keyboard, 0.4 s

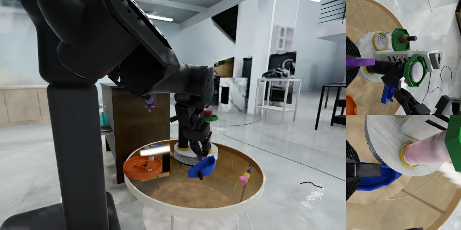R 113 277 627, 27 86 42, 84 0 -54, 20. L -123 96 890, 77 54 -35, -41 0 -91, 10. Camera 377, 0 21 98, 100 -1 0

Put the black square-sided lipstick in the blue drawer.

R> d8 f7 w4 e4 x15 L> x10
